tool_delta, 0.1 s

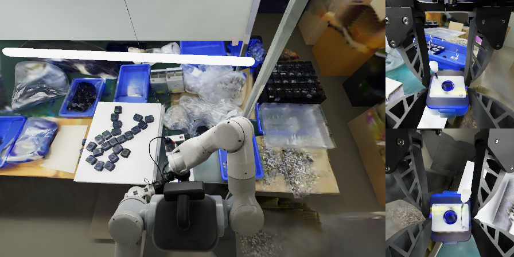R -55 1049 206, 1 99 -17, -38 16 91, 44. L -75 1060 195, 90 28 33, 38 -16 -91, 46. Camera 1197, -1 89 45, 100 1 0

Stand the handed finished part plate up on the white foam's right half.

R500500500500500500486 L500500500500500500484
